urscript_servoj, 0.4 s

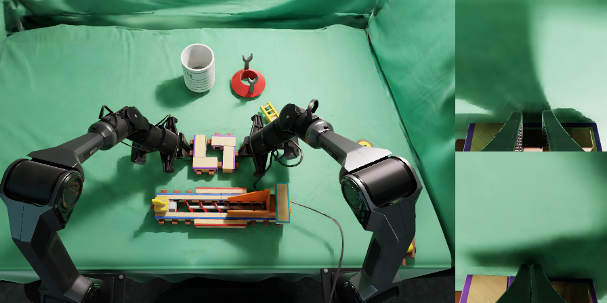R joints 21 117 -71 39 43 83, 338 -58 18, 1 50 -87, -100 1 0, 0. L joints -18 115 -67 -40 46 -75, 342 91 16, 0 -50 -86, 100 -2 1, 13. Camera 0 0 851, 38 -2 -92, -2 -100 1
servoj([0.3662, 2.0375, -1.2306, 0.6735, 0.7568, 1.4448]) # right
rq_move(255) # right
servoj([-0.3065, 2.0121, -1.1666, -0.6965, 0.8006, -1.3122]) # left
rq_move(223) # left

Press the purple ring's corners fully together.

servoj([0.3944, 2.0508, -1.2472, 0.6753, 0.7507, 1.4852]) # right
servoj([-0.3100, 2.0093, -1.1530, -0.7017, 0.7830, -1.3080]) # left
rq_move(255) # left
